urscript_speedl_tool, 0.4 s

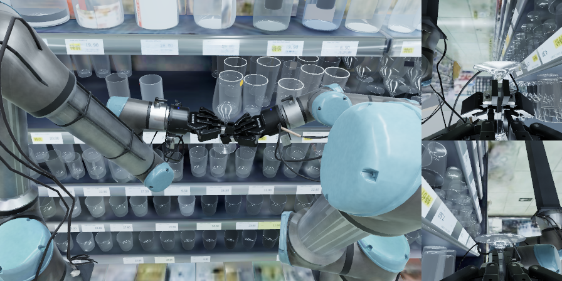R 52 509 651, -90 42 -3, 4 0 -100, 9. L 60 471 651, 98 18 3, -3 0 100, 16. Camera 557, 1 62 78, 100 -2 0

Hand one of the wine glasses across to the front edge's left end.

speedl(in_tool([0.001, 0.000, -0.001, 0.00, 0.00, 0.00]), a=5) # right
rq_move(246) # right
speedl(in_tool([0.001, -0.001, -0.002, 0.00, 0.00, 0.00]), a=5) # left
rq_move(255) # left
